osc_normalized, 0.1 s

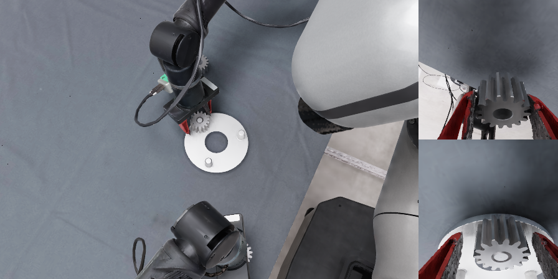R 349 -78 31, -21 8 -97, -36 -93 0, 61. L 156 135 70, -24 -9 -97, 51 -86 -4, 42. Camera 179 217 814, 16 -32 -93, -90 -44 0

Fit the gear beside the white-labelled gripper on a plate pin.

[0.009, -0.007, 0.077, 0.000, 0.000, 0.000, -0.28, 0.141, -0.127, -0.013, -0.002, -0.010, 0.010, 0.43]
